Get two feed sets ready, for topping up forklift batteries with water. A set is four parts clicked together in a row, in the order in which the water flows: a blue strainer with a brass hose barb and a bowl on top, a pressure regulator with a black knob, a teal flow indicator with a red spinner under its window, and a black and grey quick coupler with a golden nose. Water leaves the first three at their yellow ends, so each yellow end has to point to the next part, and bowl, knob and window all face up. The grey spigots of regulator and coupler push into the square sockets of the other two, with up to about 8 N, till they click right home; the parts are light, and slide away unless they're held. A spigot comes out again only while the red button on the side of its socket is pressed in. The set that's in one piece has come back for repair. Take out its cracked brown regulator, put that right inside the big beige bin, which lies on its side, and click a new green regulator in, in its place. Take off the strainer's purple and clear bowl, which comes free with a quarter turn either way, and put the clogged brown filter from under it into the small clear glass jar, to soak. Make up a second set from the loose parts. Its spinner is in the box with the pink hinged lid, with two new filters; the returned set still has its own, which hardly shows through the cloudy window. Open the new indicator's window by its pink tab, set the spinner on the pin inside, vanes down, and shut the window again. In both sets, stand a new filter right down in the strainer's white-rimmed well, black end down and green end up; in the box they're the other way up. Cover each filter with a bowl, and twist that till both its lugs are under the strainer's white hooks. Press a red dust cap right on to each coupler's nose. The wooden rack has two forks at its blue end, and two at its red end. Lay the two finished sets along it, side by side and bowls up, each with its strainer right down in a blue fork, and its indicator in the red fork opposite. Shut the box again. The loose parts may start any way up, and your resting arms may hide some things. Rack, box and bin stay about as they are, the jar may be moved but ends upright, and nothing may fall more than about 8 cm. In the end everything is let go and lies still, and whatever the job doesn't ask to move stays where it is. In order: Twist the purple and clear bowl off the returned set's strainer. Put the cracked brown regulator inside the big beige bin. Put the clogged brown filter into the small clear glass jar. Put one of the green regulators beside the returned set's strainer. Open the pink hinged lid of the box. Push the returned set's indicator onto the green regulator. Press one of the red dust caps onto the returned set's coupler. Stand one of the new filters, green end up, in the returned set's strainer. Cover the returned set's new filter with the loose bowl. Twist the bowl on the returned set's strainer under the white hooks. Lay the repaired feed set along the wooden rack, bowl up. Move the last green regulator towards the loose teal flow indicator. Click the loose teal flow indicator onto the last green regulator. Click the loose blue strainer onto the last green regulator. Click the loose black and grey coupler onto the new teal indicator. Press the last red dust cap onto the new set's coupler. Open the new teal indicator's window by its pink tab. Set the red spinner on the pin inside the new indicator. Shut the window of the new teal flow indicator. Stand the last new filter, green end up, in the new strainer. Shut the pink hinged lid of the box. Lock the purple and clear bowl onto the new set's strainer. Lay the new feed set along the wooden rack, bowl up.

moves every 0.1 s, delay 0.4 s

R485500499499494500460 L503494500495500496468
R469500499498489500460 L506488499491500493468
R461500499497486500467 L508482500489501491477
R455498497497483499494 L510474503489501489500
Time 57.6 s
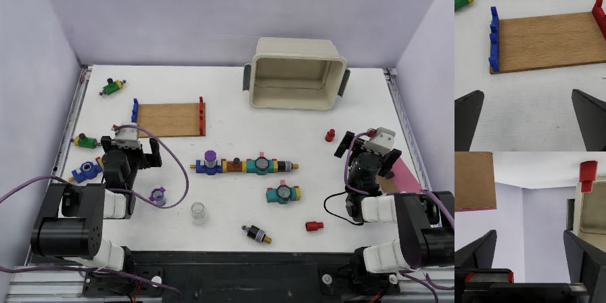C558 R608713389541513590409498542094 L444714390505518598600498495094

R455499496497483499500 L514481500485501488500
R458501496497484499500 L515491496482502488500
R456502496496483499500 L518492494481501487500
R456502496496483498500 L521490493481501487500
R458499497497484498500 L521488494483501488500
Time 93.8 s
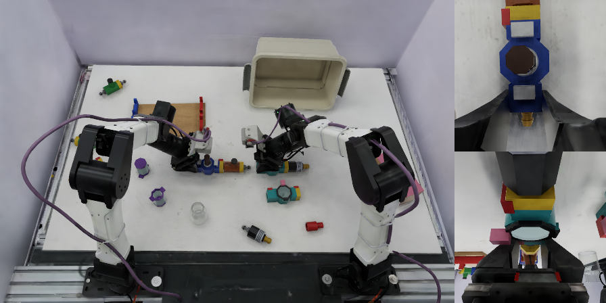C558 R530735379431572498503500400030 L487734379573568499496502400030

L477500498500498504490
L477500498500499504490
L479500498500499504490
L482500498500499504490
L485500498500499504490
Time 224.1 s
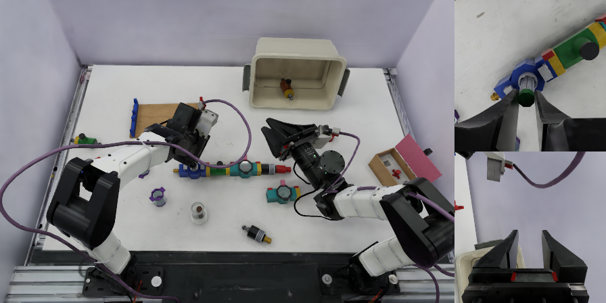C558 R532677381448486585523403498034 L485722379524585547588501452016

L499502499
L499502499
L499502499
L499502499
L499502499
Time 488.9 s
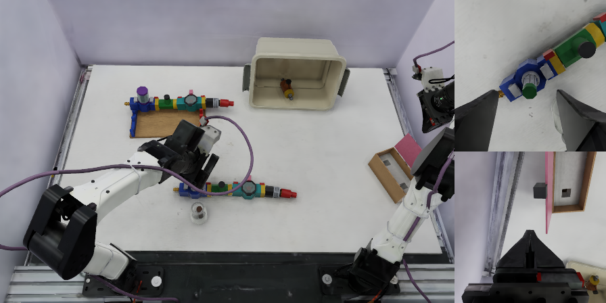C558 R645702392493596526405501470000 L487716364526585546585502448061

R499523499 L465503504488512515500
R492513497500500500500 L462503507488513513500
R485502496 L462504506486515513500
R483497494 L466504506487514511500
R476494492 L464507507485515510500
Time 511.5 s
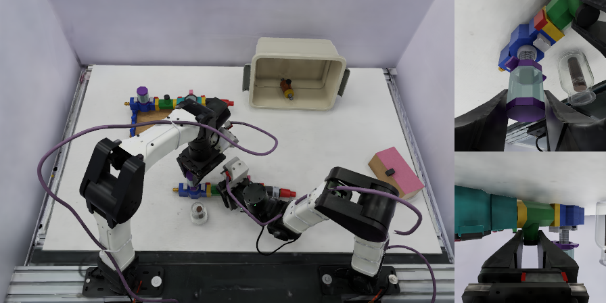C558 R501729361436529571426500433021 L486719361501600501570500429034

L501505501
L501502501
hold
hold
hold
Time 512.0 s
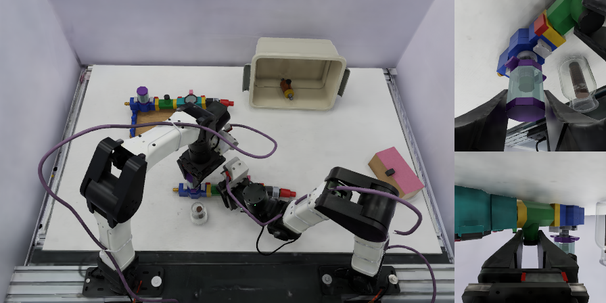C558 R501729361436529571426500433021 L486721361501600501570500429034

L501503500
L500505500
L500507500
L500507500
L500508500
L501508500
L500509500
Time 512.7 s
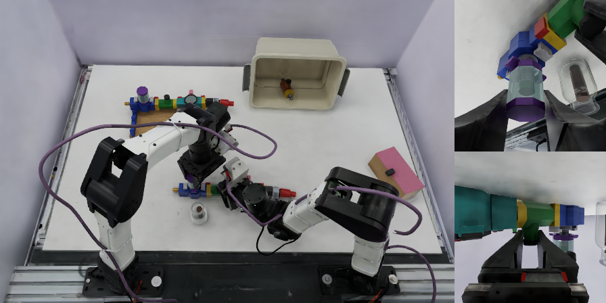C558 R501729361436529571426500433021 L486723361501600501570500429034

L501510501
L501509501
L501506501
L501505501
L501505501
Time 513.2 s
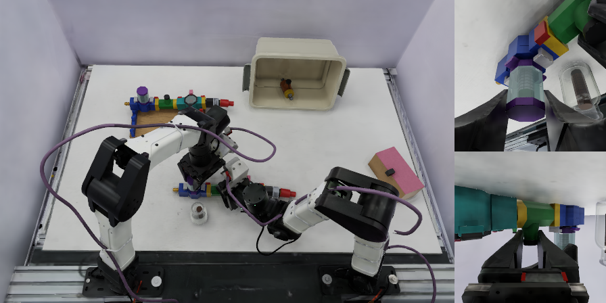C558 R501729361436529571426500433021 L486726361501600501570500429034

L501505501
L500500500
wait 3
L500500500500485500490
L500500500500469500490
L501500500500455500490
L500500500500446500490
L501500500500443500490
L500500500500441500490
L500500500500440500490
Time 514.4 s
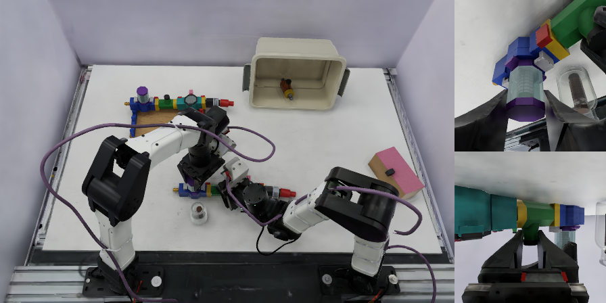C558 R501729361436529571426500433021 L486726361501600501578500438034

L500500499500439500490
L500500499500439500490
L500500499499439500490
L500501499499439500490
L500501499499440500490
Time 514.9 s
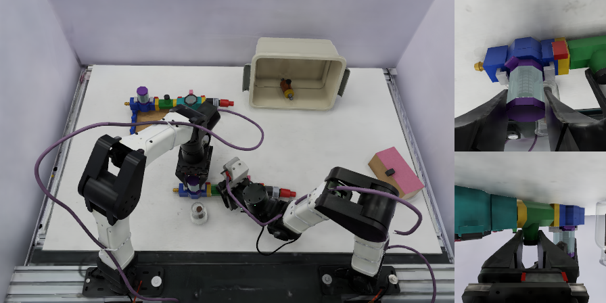C558 R501729361436529571426500433021 L485726362500600502600500496034

L500501499499455500490
L500501499499470500490
L500500500499483501490
L500500500500490500490
L499501500500493500490
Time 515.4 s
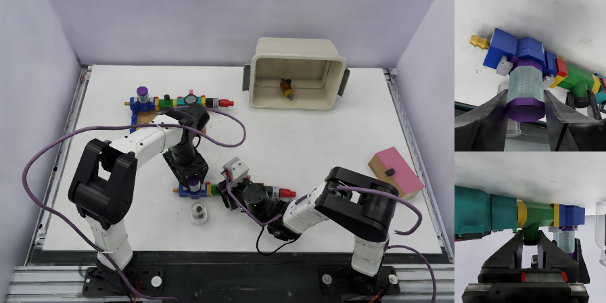C558 R501729361436529571426500433021 L483726362499600502581499558034

L499501500500494500490
L499501500500495500490
R500500500500500500522 L499501500500495500517
R499500500500500500522 L499501500500496500517
R499500500500500500521 L499500500500496500516
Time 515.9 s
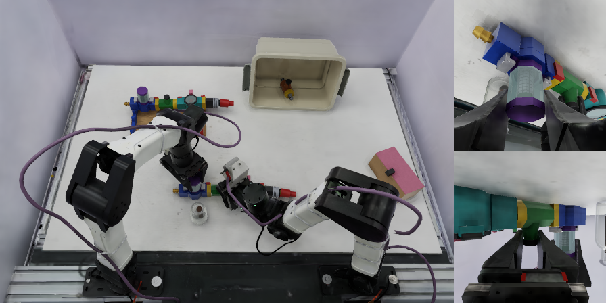C558 R501729361436529571426500433021 L483726362499600501571500571034

R498498500 L499498501500496501500
R498497501 L498498501500497501500
R498497500 L498498500
R498497501 L498498500
R501481501 L499485500502501501500
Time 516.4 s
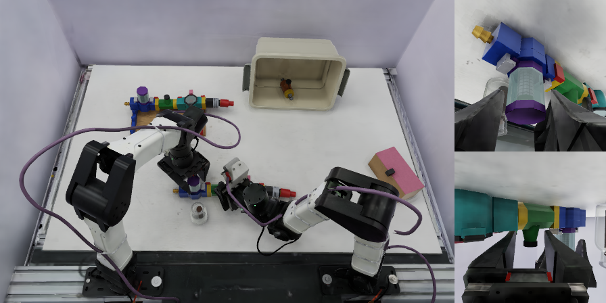C558 R501729361436530571426500433041 L483727362499600501569500572050

R503465501 L499473500503503501500
R515456502498502500500 L502466502507507502500
R525455504496503499500 L503461504511510503500
R531468504493504496500 L502463504513513504500
R539484504490504492500 L505470502513516506500
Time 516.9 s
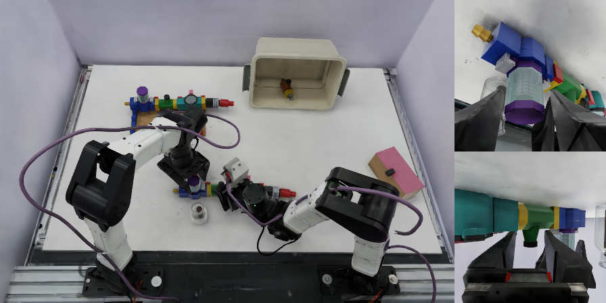C558 R502728360436531571426501433042 L483726361499600500568501574050

R541493502488503491500 L508475502514517507500
R541496500488503491500 L510479503515517507500
R542495500488503493500 L512481504516517507500
R542494499488503494500 L514481507517517507500
R542496499488502494500 L516483510518517506500
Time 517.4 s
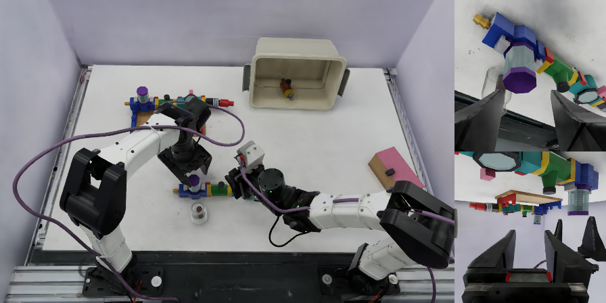C558 R511711362440531573423500436042 L485717363497599510574496568050

R543497499488502494500 L519485512519517506500
R542498498489502494500 L521485513520517505500
R541500498489501493500 L521486513520517504500
R542501497489501493500 L521488513520517504500
R543501498489500494500 L519490513520517505500
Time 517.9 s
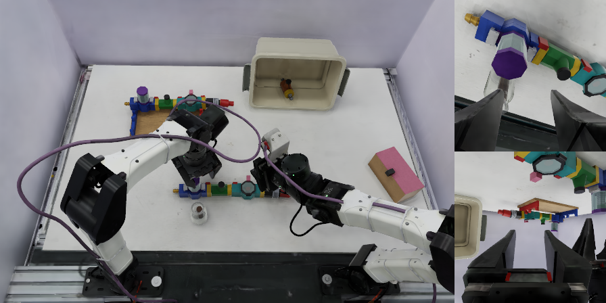C558 R530705364448543574418500443042 L491715361491597523586496551050

R542502497490500494500 L517493511519516506500
R541502496490500494500 L515497510519516506500
R536502496491499495500 L513497510518515505500
R531501496492498496500 L511497510517514505500
R525501497493497497500 L510494511516512503500
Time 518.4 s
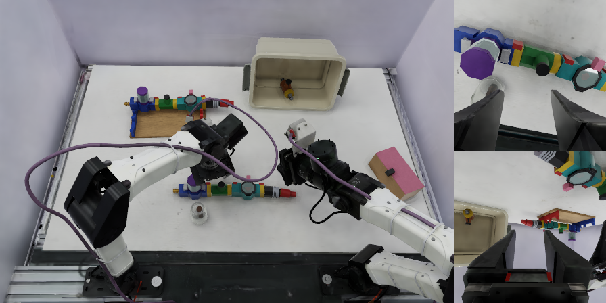C558 R549704366458554573414500450042 L499714362492591540594494532050

R514500496494496498500 L509490512514509502500
R504499497496496500500 L508494511515511502500
R498498497498496501500 L508497510517513503500
R497498499499497501500 L507500508517514504500
R497497500 L508497509515511502500
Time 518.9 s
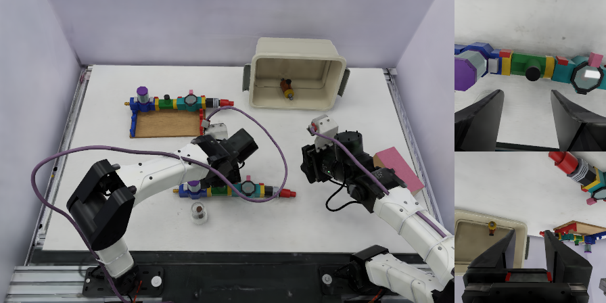C558 R563705366464562569412502453042 L503717362493586550598498518050

R497497500 L509494512513508500500
R498497500 L508493512512505499500
R498497501 L506494510510504499500
L506496508509504499500
L505494507508503499500
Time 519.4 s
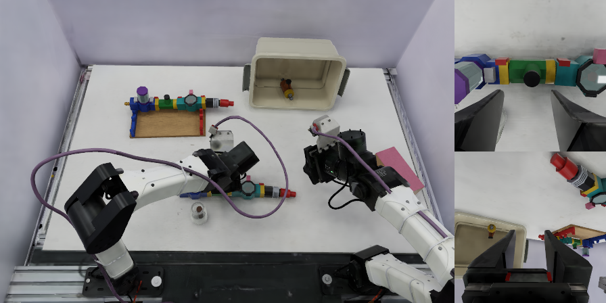C558 R563705365463564568413502450042 L503721362495582558600501507050

L505492507508503499500
R501502501 L505490507507502499500
L505489506507502500500
L504489506507502500500
L504489506507502500500
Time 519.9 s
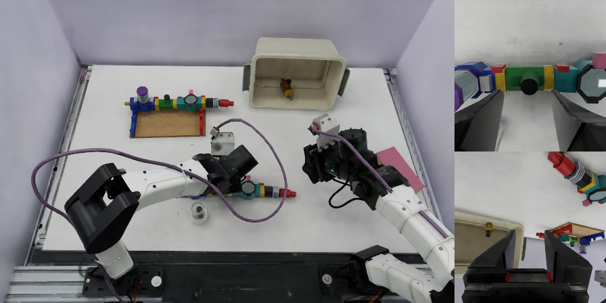C558 R562704365461563567414501449042 L504723363497580560600500504050

L504490505506502499500
L502492504504501499500
L501496502
hold
L500502499
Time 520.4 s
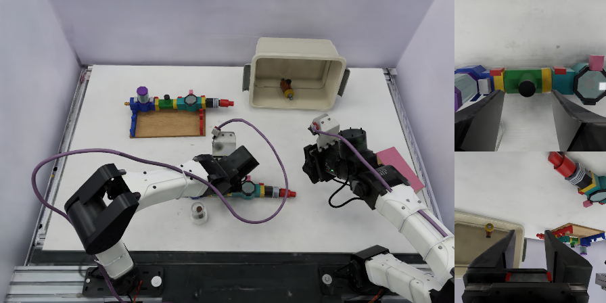C558 R562705365461563567414501449042 L505722364498577563600500503050

L500502499
L500502499
L500502499
L500502499
L500502499
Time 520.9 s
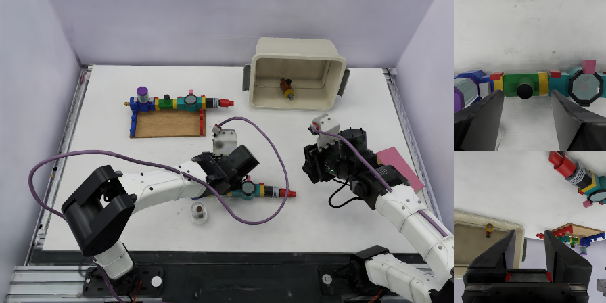C558 R562705365461563567414501449042 L505720365499575566600500502050

L500502499
L500502499
L500502499
L500502499
L500502499
L500502499
hold
L500502499
hold
L499502499
L499508499
L498513498
L498516498499501501500
L500513500
L503509502
L504507503
L504509502
L504510502
L503510502
L504507502
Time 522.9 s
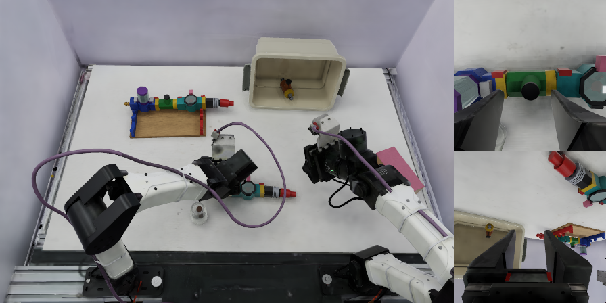C558 R562705365461563567414501449042 L504725363497576565600502502050

L504503502
L504501502
L503500502
L503500502
L503501501
